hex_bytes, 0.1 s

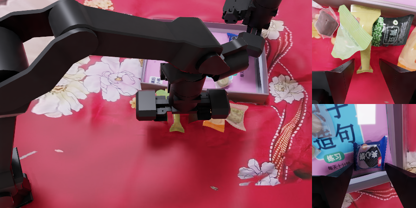R 241 520 480, 0 100 7, 36 -6 93, 62. L 49 529 252, -4 100 -2, 100 4 4, 47. Camera 549, 0 87 49, 100 0 0

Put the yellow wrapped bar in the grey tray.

7FF7FF8058008008004657FE7FE8148008008007F9
